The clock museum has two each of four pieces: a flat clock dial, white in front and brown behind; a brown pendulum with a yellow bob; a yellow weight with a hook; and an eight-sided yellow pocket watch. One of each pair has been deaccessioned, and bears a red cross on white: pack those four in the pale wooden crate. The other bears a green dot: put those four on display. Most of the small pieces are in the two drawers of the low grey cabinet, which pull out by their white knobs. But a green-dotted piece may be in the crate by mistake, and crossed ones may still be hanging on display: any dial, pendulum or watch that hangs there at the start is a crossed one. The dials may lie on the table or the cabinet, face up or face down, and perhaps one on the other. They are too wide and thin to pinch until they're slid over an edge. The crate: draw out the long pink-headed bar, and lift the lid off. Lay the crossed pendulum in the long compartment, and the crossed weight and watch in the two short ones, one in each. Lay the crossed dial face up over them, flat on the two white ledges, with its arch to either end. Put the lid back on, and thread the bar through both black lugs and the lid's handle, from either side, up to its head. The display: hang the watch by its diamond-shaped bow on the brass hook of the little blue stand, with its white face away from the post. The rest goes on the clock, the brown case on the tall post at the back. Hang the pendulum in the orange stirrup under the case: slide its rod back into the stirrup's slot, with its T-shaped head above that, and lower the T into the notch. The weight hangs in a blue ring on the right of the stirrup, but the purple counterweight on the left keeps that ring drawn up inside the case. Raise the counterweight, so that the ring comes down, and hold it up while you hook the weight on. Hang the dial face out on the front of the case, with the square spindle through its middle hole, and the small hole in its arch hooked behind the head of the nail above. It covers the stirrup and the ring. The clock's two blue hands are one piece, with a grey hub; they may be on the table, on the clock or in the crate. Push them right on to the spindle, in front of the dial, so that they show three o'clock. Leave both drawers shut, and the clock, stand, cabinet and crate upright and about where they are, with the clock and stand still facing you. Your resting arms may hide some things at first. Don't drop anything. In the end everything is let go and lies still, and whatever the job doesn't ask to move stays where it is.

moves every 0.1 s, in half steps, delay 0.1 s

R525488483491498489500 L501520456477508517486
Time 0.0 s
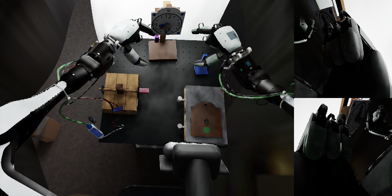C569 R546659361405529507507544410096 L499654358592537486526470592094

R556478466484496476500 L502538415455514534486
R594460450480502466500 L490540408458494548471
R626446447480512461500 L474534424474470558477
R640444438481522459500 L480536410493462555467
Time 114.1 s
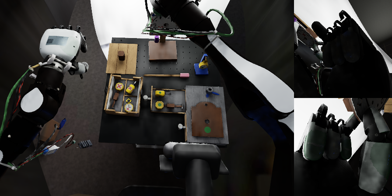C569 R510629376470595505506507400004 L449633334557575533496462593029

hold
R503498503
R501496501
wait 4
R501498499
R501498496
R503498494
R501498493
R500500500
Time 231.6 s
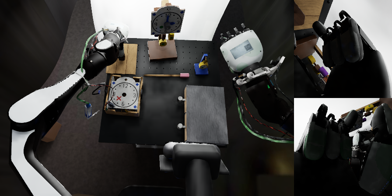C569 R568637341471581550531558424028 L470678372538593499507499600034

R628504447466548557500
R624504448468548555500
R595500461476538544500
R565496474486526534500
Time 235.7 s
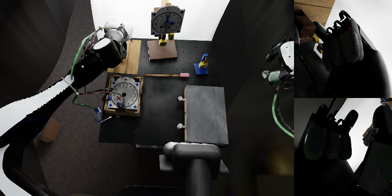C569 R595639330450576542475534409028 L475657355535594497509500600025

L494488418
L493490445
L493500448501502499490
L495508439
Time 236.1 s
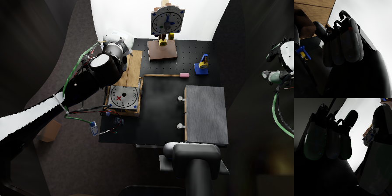C569 R595639330450576542475534409028 L476655342536593497510500600025

L497516429
L494516441
L491520455
L490520465
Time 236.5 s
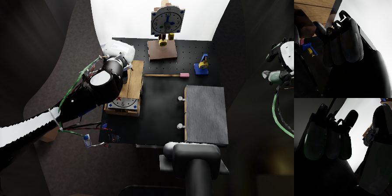C569 R595639330450576542475534409028 L477658332537593497511499599025

L493522468
L494518475500502503490
L494514480
L494510483
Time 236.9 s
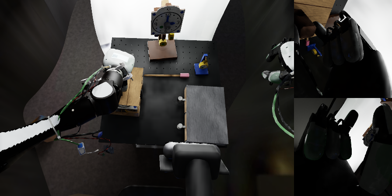C569 R595639330450576542475534409028 L477661326536593497511499599025

L496506487
L496510493
L496512496
L494514497
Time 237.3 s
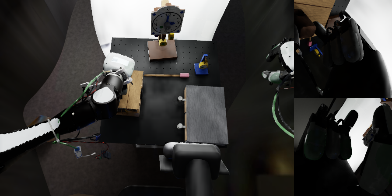C569 R595639330450576542475534409028 L477663324536593497511499599025

L497512497
L499506499
hold
hold
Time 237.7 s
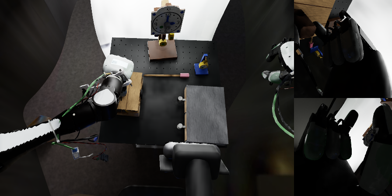C569 R595639330450576542475534409028 L476665324536593497511499599025

hold
L500504503499500501490
L500510503
L503514503
L499516501
L499516501499500501490
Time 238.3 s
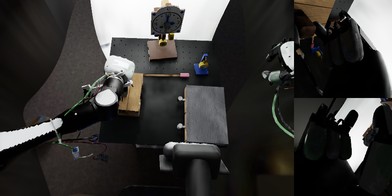C569 R595639330450576542475534409028 L477667324536593496511500599025

L499516501
L500500500
L500500500
hold
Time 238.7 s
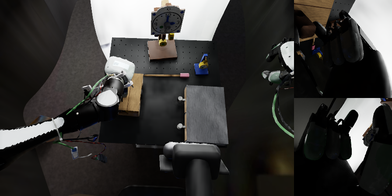C569 R595639330450576542475534409028 L476668324535594496511501599025

hold
hold
L500504503501500499490
L499508501
L496512501
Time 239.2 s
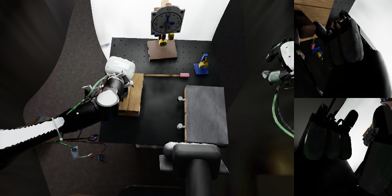C569 R595639330450576542475534409028 L477668324536593496511500599025

L494516500501500501490
L494514500
L494516497
L496518499500500500490
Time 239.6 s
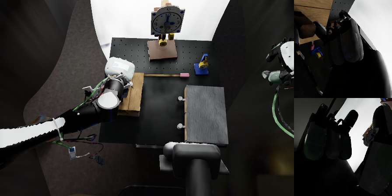C569 R595639330450576542475534409028 L476670325536593498511498599025

L494516497
L500500500500500500490
L500500500
hold
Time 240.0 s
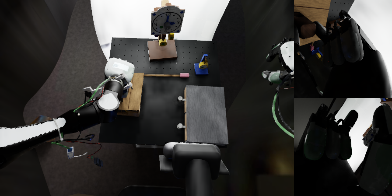C569 R595639330450576542475534409028 L476671325536593499511497599025

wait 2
L497498500
L496496499
L490496496501498501490
L487494496
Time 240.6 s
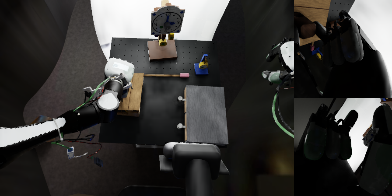C569 R595639330450576542475534409028 L476671325536593498511498599025

L487496496501500504490
L487496499
L493498499
L494498497
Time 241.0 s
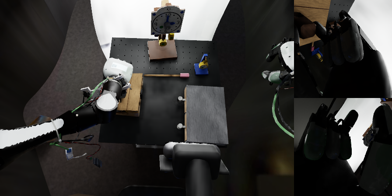C569 R595639330450576542475534409028 L475670325536593499511497599025

L496500499
hold
L497498500
L497498500
hold
L499502501501498507490
L499506501500498511490
L504510499502498516490
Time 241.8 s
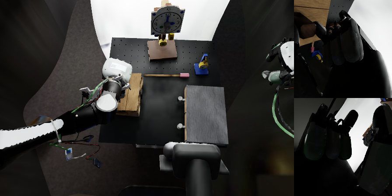C569 R595639330450576542475534409028 L474670324533595499511497599025

L510512499503498520490
L508510500502500516490
L508512500502500516490
L508514500502500516490
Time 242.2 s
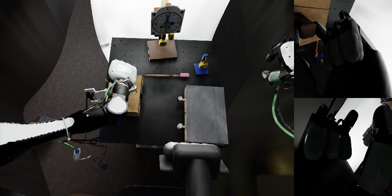C569 R595639330450576542475534409028 L475672324523597501510497599025

L506512500501500513490
L506512500
L504510501500500503490
L501508501
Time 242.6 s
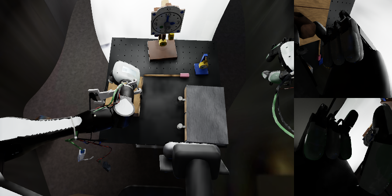C569 R595639330450576542475534409028 L476674324516599502511497599025

L500500500
L500500500
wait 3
L500504500
L500504500
L500504500
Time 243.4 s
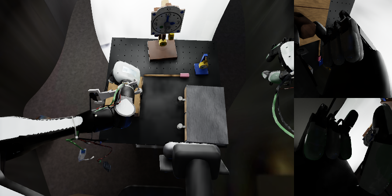C569 R595639330450576542475534409028 L476674324515599502511496599025

L499504501500500500518
L499502501500500500518
L497504500500500500514
L499502499500500500509
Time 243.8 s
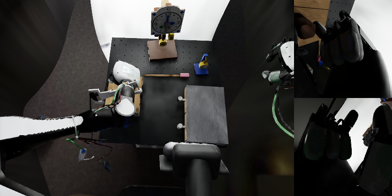C569 R595639330450576542475534409028 L476674324515599502510496599029

L499502499500500500507
L500500500500500500506
L500500500500500500505
L500500500500500500505
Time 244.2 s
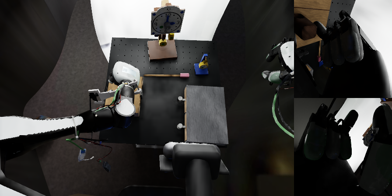C569 R595639330450576542475534409028 L475674324515599502510497599032

L500480500
L500462500
L523452511503500491500
L541452521503498486500
L577472533500498477500
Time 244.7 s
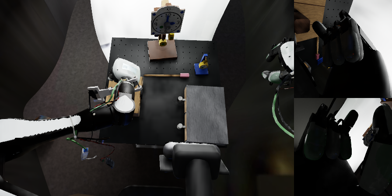C569 R595639330450576542475534409028 L477669324516599501510498599033

L608490547500498469500
L626508552498500467500
L636516550497502466500
L639526547496502468500
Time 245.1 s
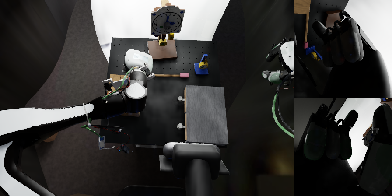C569 R595639330450576542475534409028 L494668333535594501506497600033

L636532547497502469500
L633540544496502470500
L629550540494502472500
L623558537496502473496
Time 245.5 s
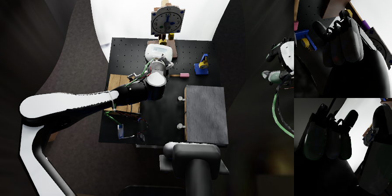C569 R595639330450576542475534409029 L517674343556583500503498600033

L619560536497502475500
L595550523496502482500
L571540514496502487500
L544520504499502493500
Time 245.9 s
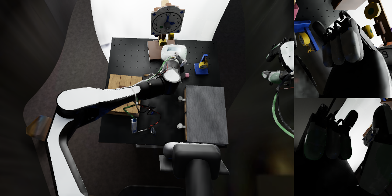C569 R595639330450576542475534409029 L535683349569573498503500600033

L520510500
L506502500
hold
hold
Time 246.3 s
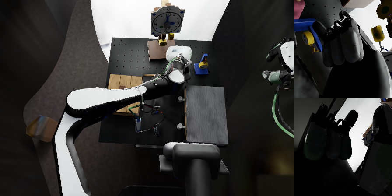C569 R595639330450576542475534409029 L539685349570571497504500600033

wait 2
L497510497500502500500
L497520494
L496520493
L499518496499502501500
L503516497
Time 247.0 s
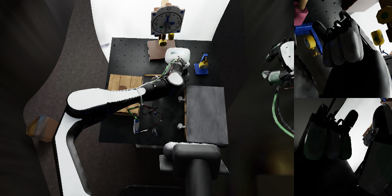C569 R595639330450576542475534409029 L538687349570571497504500600033

L501516499
L506518494
L506514494
L504514496
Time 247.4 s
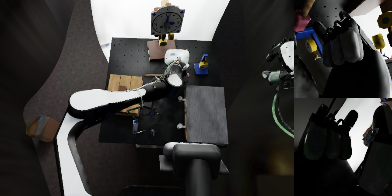C569 R595639330450576542475534409029 L538690349570572497504500600033

L506514497
L504510499500502500469
L504504499499502499469
L504500499499502499482
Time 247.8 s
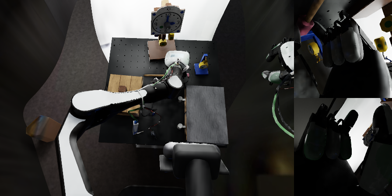C569 R595639330450576542475534409029 L539692349570572497505500600019

L503500497500502500488
L501500499500500500488
L501500499500500500488
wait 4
L503476497
L501454496497502500490
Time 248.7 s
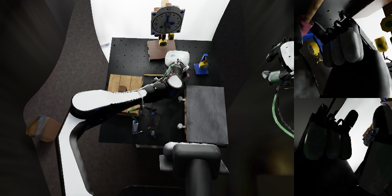C569 R595639330450576542475534409029 L539692349569572496505500600016

L508420483494502500490
L510390479494502500490
L518380459490502499490
L522382443486502497490
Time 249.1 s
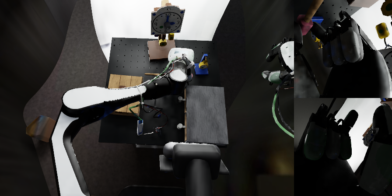C569 R595639330450576542475534409029 L540680343567573489507508599016

L524422433482504499490
L524458433483504500490
L519482440484502502490
L517512443486504503490
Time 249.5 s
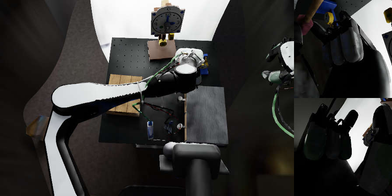C569 R595639330450576542475534409029 L544668330567571479509521597016

L518528453490504501490
L514536457490504501490
L510536462489504503490
L498530473492502503490
